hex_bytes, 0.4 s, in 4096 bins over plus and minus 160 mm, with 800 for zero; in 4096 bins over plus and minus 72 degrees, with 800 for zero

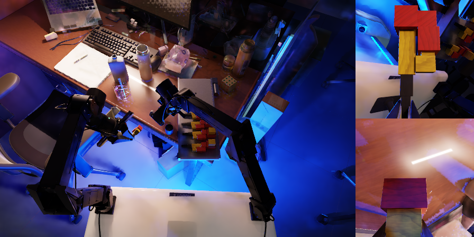R -35 813 562, -22 84 49, -71 -48 51, 28. L -160 708 342, 57 82 0, 72 -51 48, 8. Camera 897, 1 86 51, 100 -1 0

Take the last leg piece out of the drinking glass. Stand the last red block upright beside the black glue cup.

92683983B87673F483D1E7FB7FB8037FF8077FEFFF
